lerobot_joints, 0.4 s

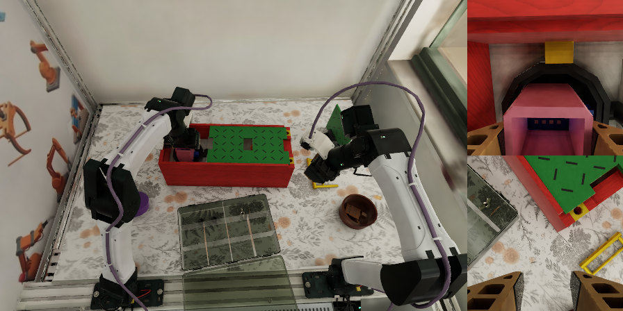R joints 4 75 81 -75 -21 -42, 265 -225 236, 30 38 -88, 77 -64 -1, 35. L joints -22 119 111 -68 -5 -15, 429 149 131, 25 -3 -97, -8 -100 1, 54. Camera -102 16 879, 54 -3 -84, -5 -100 1
{"right_j1.pos": 4.4, "right_j2.pos": 75.0, "right_j3.pos": 80.8, "right_j4.pos": -75.0, "right_j5.pos": -21.0, "right_j6.pos": -41.8, "right_grip.pos": 38, "left_j1.pos": -21.7, "left_j2.pos": 118.7, "left_j3.pos": 110.5, "left_j4.pos": -67.7, "left_j5.pos": -5.1, "left_j6.pos": -15.1, "left_grip.pos": 58}

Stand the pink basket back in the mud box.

{"right_j1.pos": 4.4, "right_j2.pos": 75.0, "right_j3.pos": 80.8, "right_j4.pos": -75.0, "right_j5.pos": -21.0, "right_j6.pos": -41.8, "right_grip.pos": 39, "left_j1.pos": -21.3, "left_j2.pos": 117.6, "left_j3.pos": 107.2, "left_j4.pos": -65.3, "left_j5.pos": -5.6, "left_j6.pos": -14.4, "left_grip.pos": 14}
